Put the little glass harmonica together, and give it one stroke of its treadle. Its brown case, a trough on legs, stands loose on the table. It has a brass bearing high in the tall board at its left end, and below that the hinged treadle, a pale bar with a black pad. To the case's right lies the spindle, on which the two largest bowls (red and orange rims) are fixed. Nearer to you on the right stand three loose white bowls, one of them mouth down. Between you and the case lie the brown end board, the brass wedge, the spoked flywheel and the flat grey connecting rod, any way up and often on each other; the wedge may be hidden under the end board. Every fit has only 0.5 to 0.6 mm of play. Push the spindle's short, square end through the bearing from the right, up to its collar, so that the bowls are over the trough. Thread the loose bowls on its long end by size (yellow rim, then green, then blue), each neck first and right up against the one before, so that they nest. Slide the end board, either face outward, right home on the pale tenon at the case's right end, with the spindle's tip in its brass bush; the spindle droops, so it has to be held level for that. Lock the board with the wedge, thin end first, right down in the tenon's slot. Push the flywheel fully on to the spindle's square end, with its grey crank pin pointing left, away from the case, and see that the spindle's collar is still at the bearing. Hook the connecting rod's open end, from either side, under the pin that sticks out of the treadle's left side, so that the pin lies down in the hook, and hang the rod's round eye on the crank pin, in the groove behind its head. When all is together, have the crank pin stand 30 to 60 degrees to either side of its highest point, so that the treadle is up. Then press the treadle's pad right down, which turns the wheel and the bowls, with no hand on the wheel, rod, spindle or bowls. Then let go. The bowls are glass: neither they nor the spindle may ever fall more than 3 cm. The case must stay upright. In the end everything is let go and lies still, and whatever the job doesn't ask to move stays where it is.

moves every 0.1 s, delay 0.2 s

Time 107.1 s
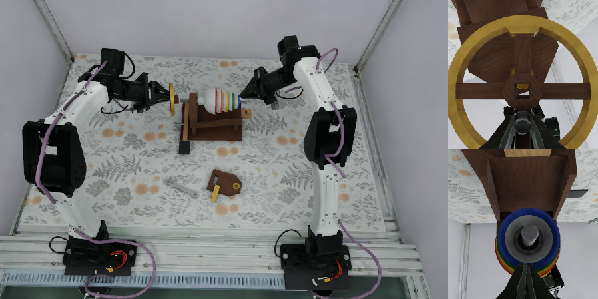C560 R513694410422562500502502400000 L461689404581553527488470595012

R496496496 L497510503499497502490
R496496496 L498507503499498502490
R496496496 L499503503
R496497497 L500501502
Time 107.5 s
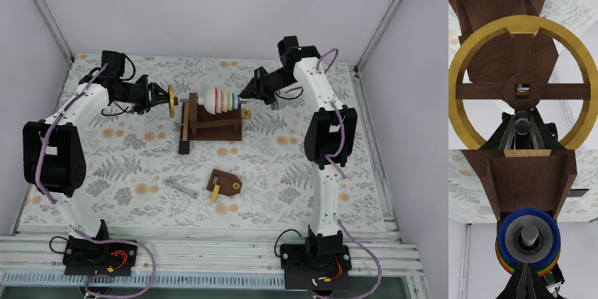C560 R512694410422562500501502400000 L461692405579555529486471595012

R497497497
R497497498
R497497498
R497498498
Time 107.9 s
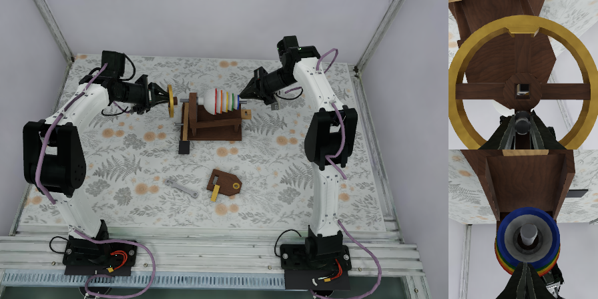C560 R512693410422563501501502400000 L460692405578555529486470594012

R498498499
R498498499 L503501500
R498499499 L505501501
R498499499 L506501501
R498499499 L505501501500501499490
R498499499 L504501502
R498499499 L503501503
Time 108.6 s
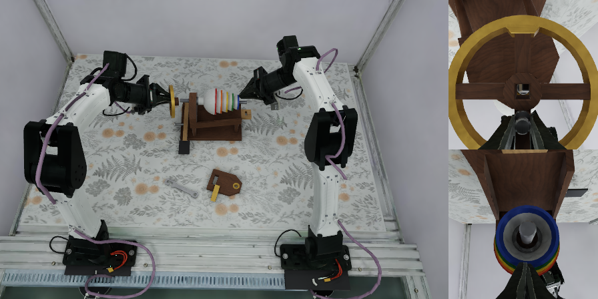C560 R512693410422563501501502400000 L462692405579555528487470595012

R498499499 L503501503
R498499499 L502502502
R499499499 L502502502
L501502503
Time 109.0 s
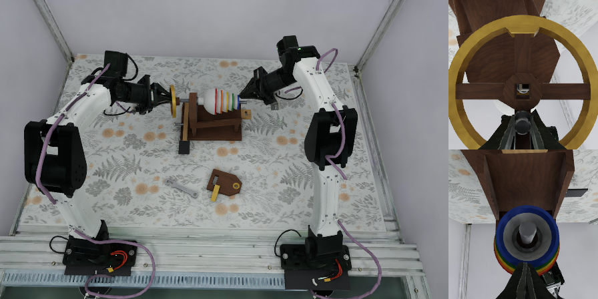C560 R512693410422563501501502400000 L462692405579555528487470595012

L501502502
L501502502
L501502502
L501503501
L500502501
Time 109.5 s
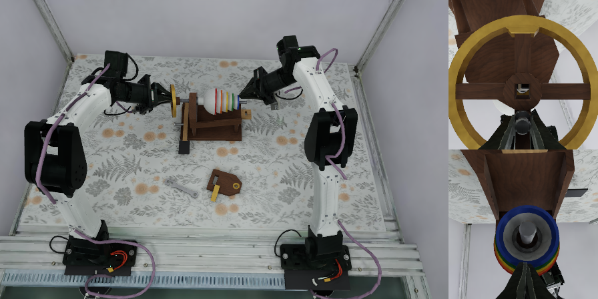C560 R512693410422563501501502400000 L463692405579555529486470594012

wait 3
L500500501
L501500502
L501501503
L501501503
L501501503
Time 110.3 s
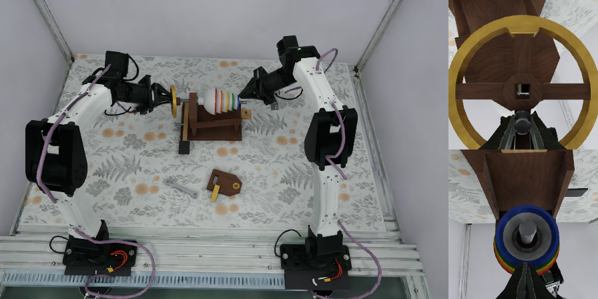C560 R512693410422562501501502400000 L463693405579555528486471595012

L502501503500500499490
L502501503500502498490
L501501503500505497490
L501501503500507496490
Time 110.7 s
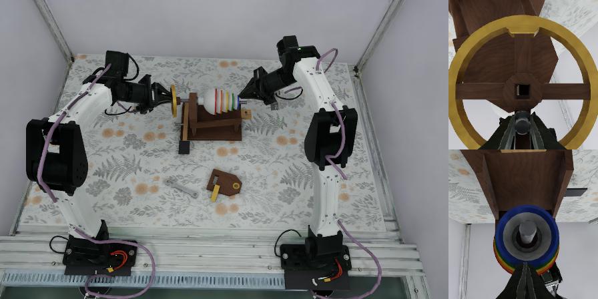C560 R512693410422562500501502400000 L463693406579555528486471595012

L500501501500509495490
L500501500501509496490
L500501500502510496490
L501501500502510496490
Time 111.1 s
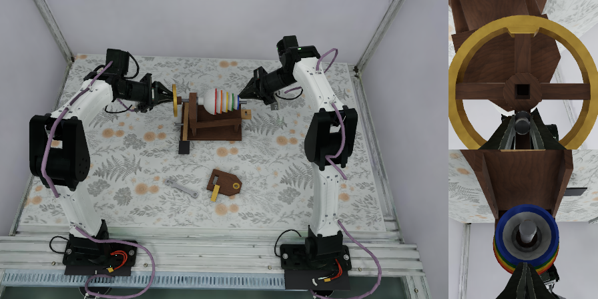C560 R512693409422562500501502400000 L463693407583551522491474596012

L501501500503510495490
L501501500503508496490
L501501499503505497490
L499500499502503499490
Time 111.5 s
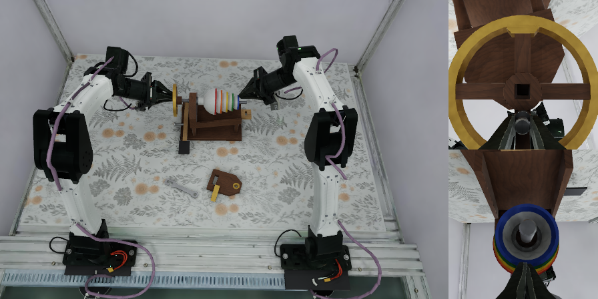C560 R512693409422562500501502400000 L464693407586548515497474597012

hold
L498500499
hold
hold
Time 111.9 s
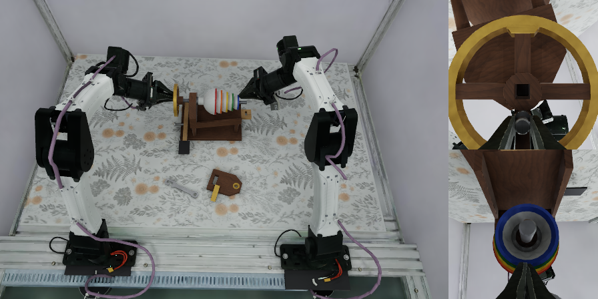C560 R512693409422562500501502400000 L464693407587547514499472596012

hold
hold
hold
hold
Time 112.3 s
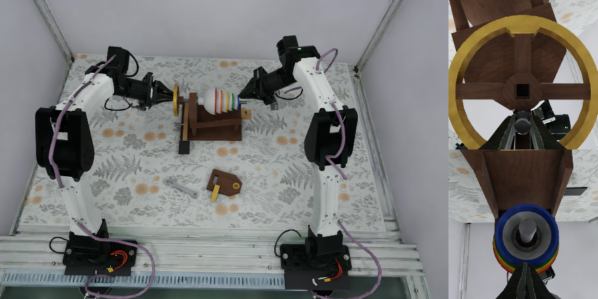C560 R512693409422562500501502400000 L464693407587547514500471596012

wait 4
L502500499
L504500499
L506500499
L507500500
L508500501
L509500501500500499490
L511501501
L511501501
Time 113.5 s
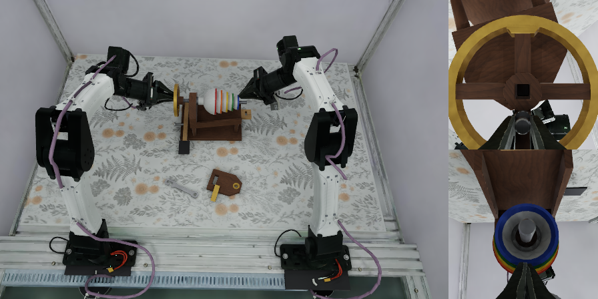C560 R512693409422562500501502400000 L465693407587547514500472596012

L509501501
L506501501
L505501501
L504501501
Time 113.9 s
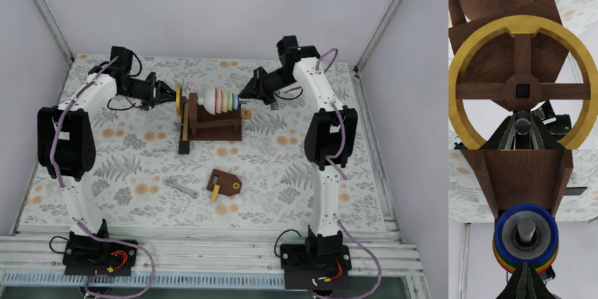C560 R512693409422562500501502400000 L466693407588546513500472596012

L504501501
L503501501
hold
hold
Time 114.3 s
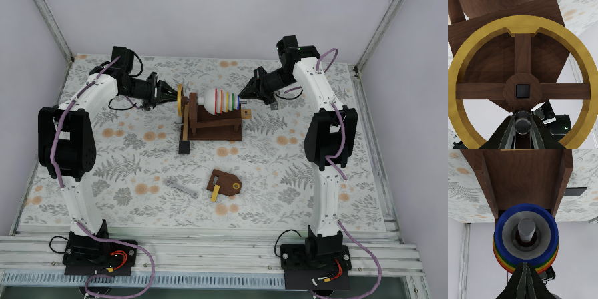C560 R512693409422562500501502400000 L468693407588546513500472596012

L498501500
L498501500
L500500500500500500490
hold
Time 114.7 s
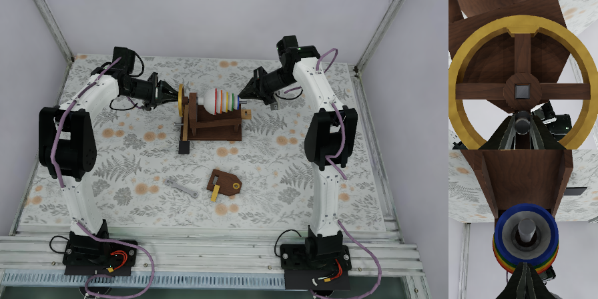C560 R512693409422562500501502400000 L468693407588545513500472596012

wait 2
L500500500500500500520
L500500500500500500520
L500500500500500500518
L499502498
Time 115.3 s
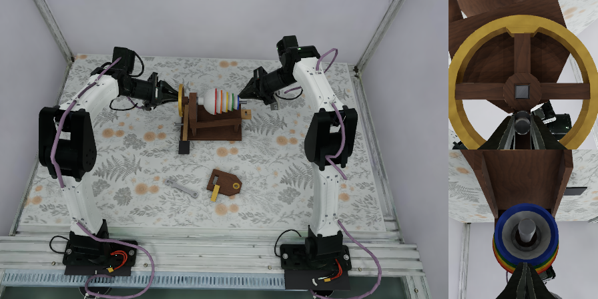C560 R512693409422562500501502400000 L468693408588545514500470596029

L499502498
L499502498
R507495500 L489497496
R515489500 L480492494
R518485498503497499514 L470487493
R523485499506496497505 L464481494
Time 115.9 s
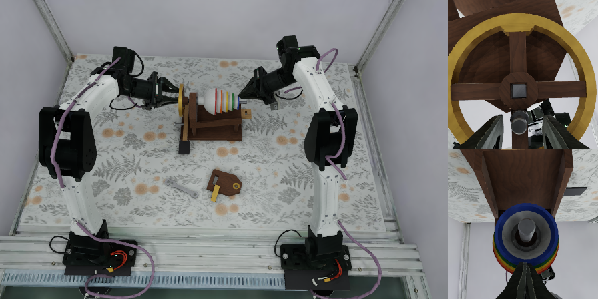C560 R511692409421561499502502400000 L468693407588545512501472596030

R521497494512489494505 L471482496
R516507489517484491500 L483487494
R510513484523477489506 L494493493
R506514481529473488505 L498494494
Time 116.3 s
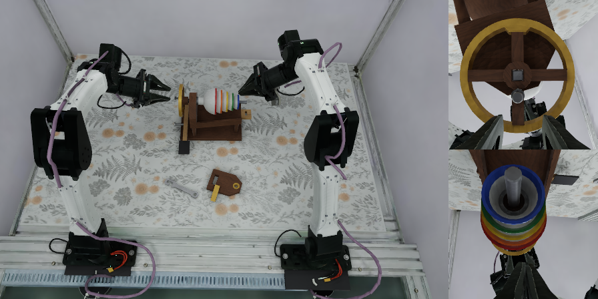C560 R511686405420560496513512402002 L458690407588545514498472596030

R505513477532470487505 L498494496
R508508477534468487500 L497493497
R511504481536468488505 L498493498
R513505482536467488500 L498494500
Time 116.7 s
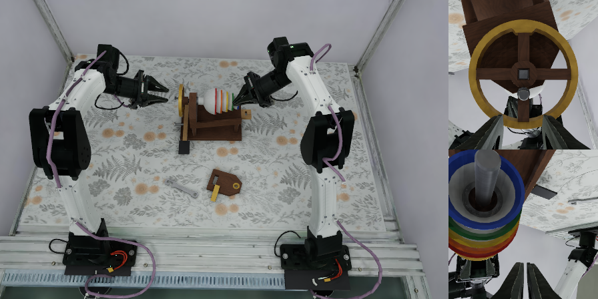C560 R506690396425566488542532415005 L459690406588545513500474596030

R515509481534466487500 L499495500
R515510481534465488500 L499497500
R516510482533465488500 L500498500
R518510482533464489500
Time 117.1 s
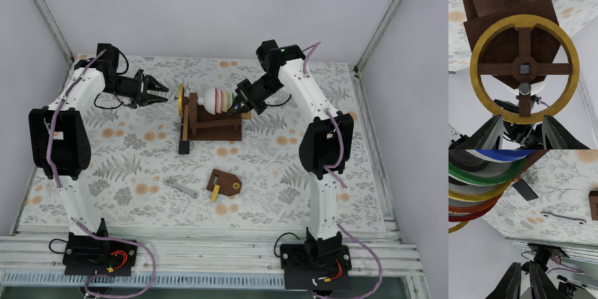C560 R503690388433572484568551447008 L459689405588545512501473596030

R519508484532463490505
R520508485532463490505
R520508486531462490505
R521509485530461490500
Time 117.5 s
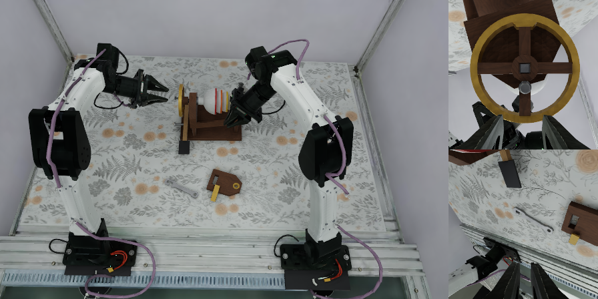C560 R501691379441579481581558490012 L459688405588545512501473596030

R521509487530460491500
R522510488529460491500
R520512489527460491500
R517514491527460491500
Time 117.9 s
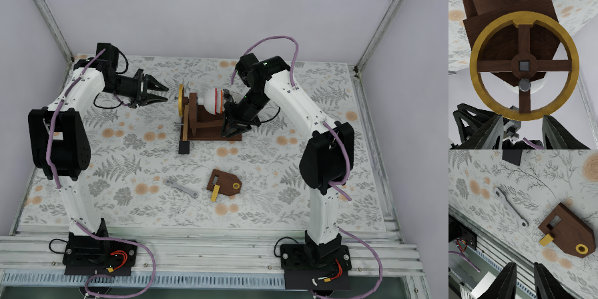C560 R501693370451585479577553535014 L459688405588545512501472596030

R514517493526459491506
R512519494526459492506
R510519498526458493506
R509518500526458493500
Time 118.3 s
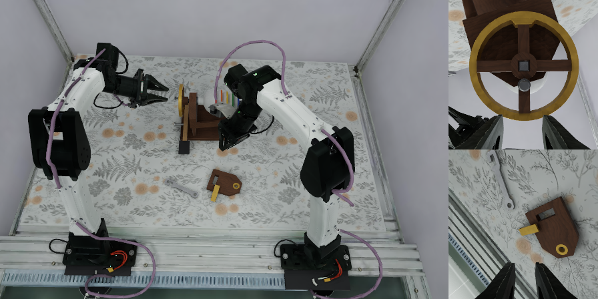C560 R500697362462590476555542572020 L459688405588545513501472596030

R509517501525458494500
R509517501525458494500
R510516502524458494500
R510515503524458494500
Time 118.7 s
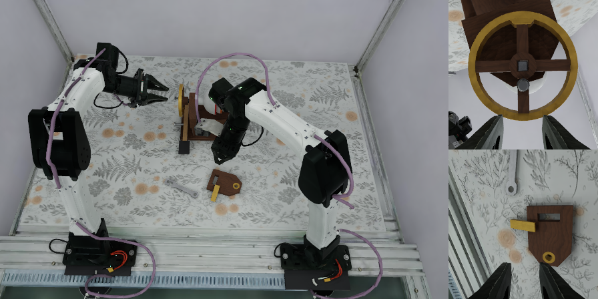C560 R497702355473594477519528594022 L459688405588545513501472596030

R509514504524457494505
R510514504523457494505
R510514504522457494505
R510513505522457494500
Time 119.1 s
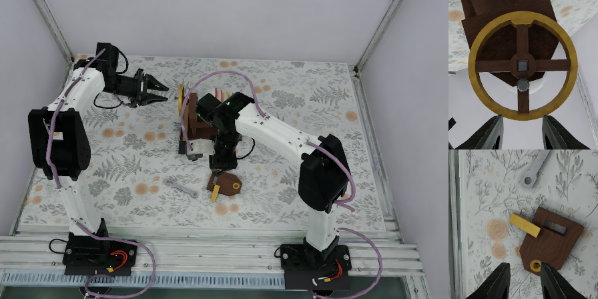C560 R495706349482597482476514596026 L459688405588545513501472596030

R511512506521457493500
R510511506521457493500
R510511508521457493500
R510511508520457493500
